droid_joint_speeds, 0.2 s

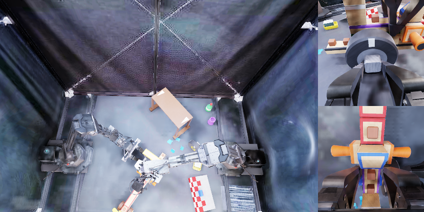R joints 10 33 -21 1 79 -45, -97 20 80, 0 -4 -100, 56 83 -3, 31. L joints 24 27 50 60 -72 -10, -19 55 46, -54 -81 -21, -83 56 -1, 26. Camera -228 6 1245, 42 -3 -91, 1 -100 3

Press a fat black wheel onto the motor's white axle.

[0.02, 0.02, -0.04, 0.04, 0.06, -0.01, 0.72, 0.04, -0.01, 0.01, 0.02, 0.02, -0.02, 0.80]
